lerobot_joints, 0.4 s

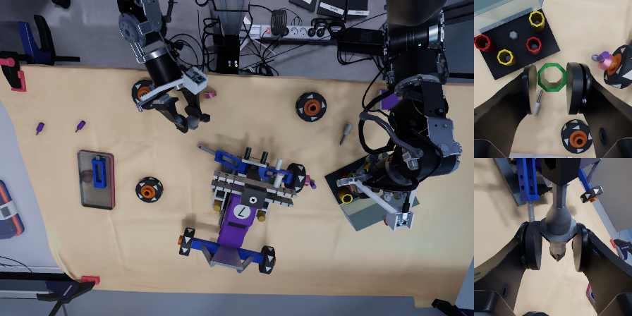R joints -34 5 -5 119 -48 14 4, 240 -100 135, 92 32 -22, 38 -57 73, 30. L joints -19 -33 -4 110 -31 15 87, 359 272 165, 65 -1 -76, 13 -98 12, 27. Camera 120 12 679, 34 -2 -94, -2 100 -2
{"right_j1.pos": -34.0, "right_j2.pos": 5.1, "right_j3.pos": -4.8, "right_j4.pos": 119.3, "right_j5.pos": -48.4, "right_j6.pos": 13.6, "right_j7.pos": 4.4, "right_grip.pos": 33, "left_j1.pos": -18.6, "left_j2.pos": -32.7, "left_j3.pos": -3.8, "left_j4.pos": 109.6, "left_j5.pos": -31.4, "left_j6.pos": 15.2, "left_j7.pos": 86.7, "left_grip.pos": 31}

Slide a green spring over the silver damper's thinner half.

{"right_j1.pos": -34.4, "right_j2.pos": 5.1, "right_j3.pos": -7.3, "right_j4.pos": 122.5, "right_j5.pos": -38.4, "right_j6.pos": 14.2, "right_j7.pos": -6.3, "right_grip.pos": 0, "left_j1.pos": -5.1, "left_j2.pos": -42.2, "left_j3.pos": -13.2, "left_j4.pos": 122.9, "left_j5.pos": -63.5, "left_j6.pos": -6.0, "left_j7.pos": 74.4, "left_grip.pos": 0}
